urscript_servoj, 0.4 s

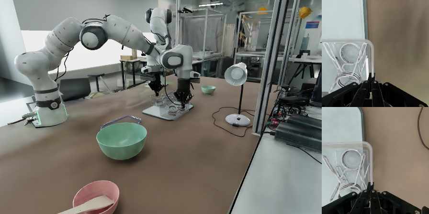R joints 30 53 16 -70 -16 121 -40, 574 -32 69, 1 -1 -100, 100 0 1, 2. L joints -56 21 -3 -123 9 136 25, 298 76 71, 0 14 -99, -100 1 0, 2. Camera 1078 -961 465, -55 76 -36, 81 58 -1
servoj([0.5282, 0.9224, 0.2814, -1.2148, -0.2813, 2.1032, -0.7059]) # right
rq_move(248) # right
servoj([-0.9762, 0.3616, -0.0554, -2.1485, 0.1538, 2.3821, 0.4445]) # left
rq_move(249) # left

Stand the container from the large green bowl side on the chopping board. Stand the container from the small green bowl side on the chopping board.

servoj([0.5216, 0.9375, 0.2880, -1.1970, -0.2721, 2.0971, -0.7208]) # right
rq_move(254) # right
servoj([-0.9723, 0.3689, -0.0627, -2.1393, 0.1354, 2.3900, 0.4453]) # left
rq_move(255) # left
